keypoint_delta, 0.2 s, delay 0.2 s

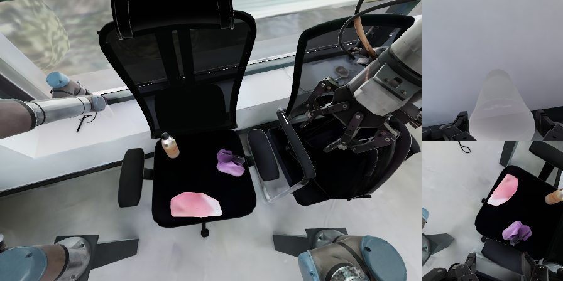R 225 307 176, -17 98 -2, -58 -8 81, 61. L -697 830 694, -3 94 34, -99 1 -11, 87. Camera 950, 0 88 47, 100 0 0

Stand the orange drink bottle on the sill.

R500500500 L533423467526500502475500496
